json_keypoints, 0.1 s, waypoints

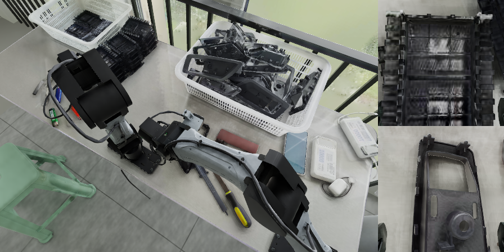R 130 160 42, 57 5 -82, 9 -100 -1, 98. L 101 585 39, 21 45 -87, 95 -31 6, 98. Camera -114 2 695, 39 26 -88, 54 -84 -1
{"right": {"points": [61.9, 153.5, 140.6, 125.3, 218.9, 42.7, 135.4, 101.2, 41.9]}, "left": {"points": [76.4, 530.7, 143.2, 157.4, 566.4, 42.9, 45.4, 603.3, 35.2]}}

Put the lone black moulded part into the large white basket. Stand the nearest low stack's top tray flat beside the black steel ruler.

{"right": {"points": [62.9, 152.9, 124.8, 126.4, 215.2, 24.9, 135.6, 97.4, 27.2]}, "left": {"points": [76.7, 530.5, 143.1, 157.4, 566.3, 42.7, 45.4, 603.4, 35.4]}}
